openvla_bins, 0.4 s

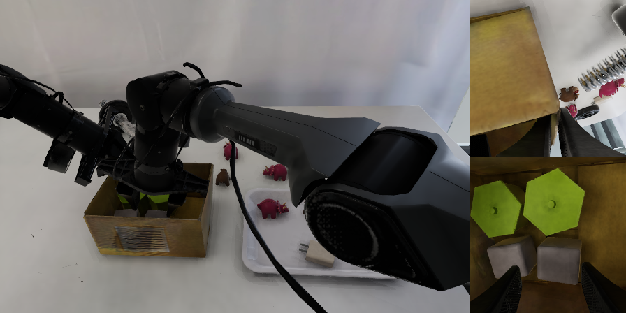R -136 79 522, -21 67 71, 97 21 9, 50. L -195 10 592, 67 48 57, 5 -80 60, 6. Camera 457, -1 -80 -60

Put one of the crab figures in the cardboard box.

126 123 125 130 126 130 126 128 128 128 128 128 128 3
